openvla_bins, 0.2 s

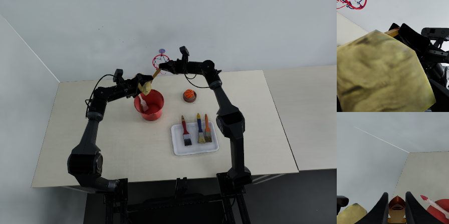R -28 -225 943, -93 -13 34, 34 6 94, 18. L -104 -132 879, 73 -32 60, 46 -42 -79, 85. Camera 1071, -2 -47 -88

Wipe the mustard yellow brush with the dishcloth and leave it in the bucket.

128 128 128 128 128 128 17 115 100 139 128 128 128 180
